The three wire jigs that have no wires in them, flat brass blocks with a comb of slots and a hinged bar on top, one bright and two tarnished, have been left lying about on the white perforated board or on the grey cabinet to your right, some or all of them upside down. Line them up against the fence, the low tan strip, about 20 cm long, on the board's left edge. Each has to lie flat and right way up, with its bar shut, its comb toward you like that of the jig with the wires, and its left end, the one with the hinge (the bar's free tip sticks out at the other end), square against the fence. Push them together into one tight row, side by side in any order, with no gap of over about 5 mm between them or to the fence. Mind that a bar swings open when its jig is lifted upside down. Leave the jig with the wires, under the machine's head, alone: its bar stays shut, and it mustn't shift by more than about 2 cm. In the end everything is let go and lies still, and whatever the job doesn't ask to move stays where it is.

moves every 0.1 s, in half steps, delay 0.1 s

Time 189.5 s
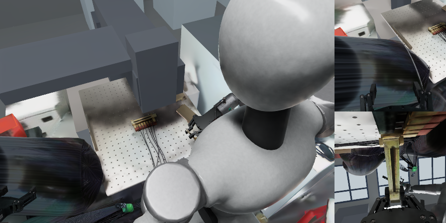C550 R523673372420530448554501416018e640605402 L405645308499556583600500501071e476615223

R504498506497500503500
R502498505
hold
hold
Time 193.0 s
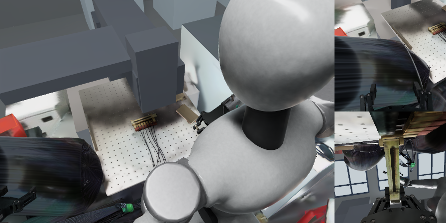C550 R531674378418522447554501416018e644605399 L405645308499556583600500501071e476615223

R507502503490500513500
R507502503490500513500
R508502501491500511500
R506504501492500509500
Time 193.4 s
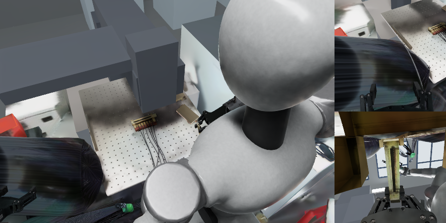C550 R533673379416509446554501416018e642608401 L405645308499556583600500501071e476615223

R506502501492500509500
R506502501494498508500
R506504501494498508500
R504502502493500510500e496524500
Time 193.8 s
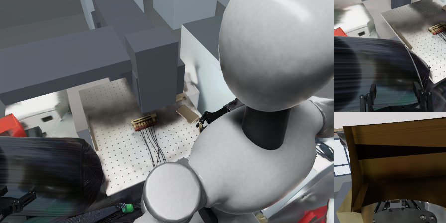C550 R534673380416500446554500416018e640611402 L405645308499556583600500501071e476615223

R504502502493500510500e497526497
R502502501495500507500
R502502501496500505500
R504500502494500508500
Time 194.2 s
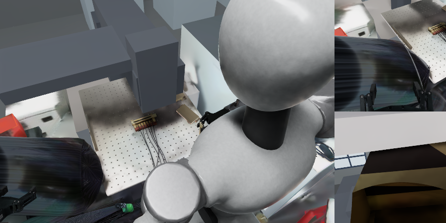C550 R535673380416493446554500416018e638615402 L405645308499556583600500501071e476615223

R504502502493500510500
R504502502493500510500
R504502502493500510500e499530493
R502502501495500507500e505526489
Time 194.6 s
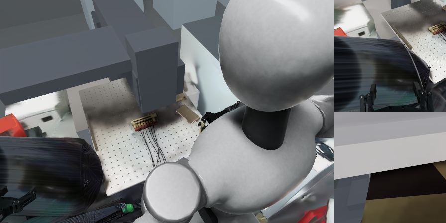C550 R536673381417484447554501416018e637618403 L405645308499556583600500501071e476615223

hold
hold
hold
hold
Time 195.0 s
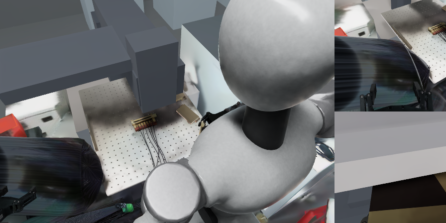C550 R536673381417482447554500416018e637621402 L405645308499556583600500501071e476615223

R501502498500498500517
R501502498500498500517
R498500499500500500512
hold
